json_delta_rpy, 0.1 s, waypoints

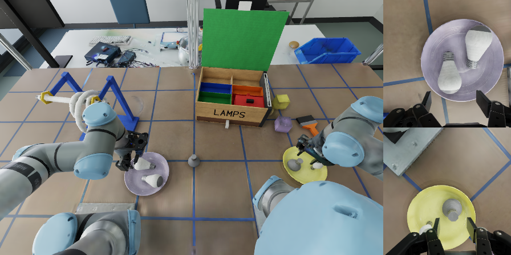R 280 -447 107, 0 0 -100, 70 71 0, 50. L 278 255 96, 0 0 -100, -99 14 0, 76. Camera 1 -5 750, 55 3 -83, 1 -100 -2

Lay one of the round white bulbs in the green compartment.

{"right": {"position": {"x": 0.0, "y": 0.2, "z": 0.0}, "rotation": {"roll": 0.0, "pitch": 0.2, "yaw": 0.2}}, "left": {"position": {"x": 1.5, "y": -1.1, "z": -11.5}, "rotation": {"roll": 0.0, "pitch": 0.2, "yaw": 0.4}}}
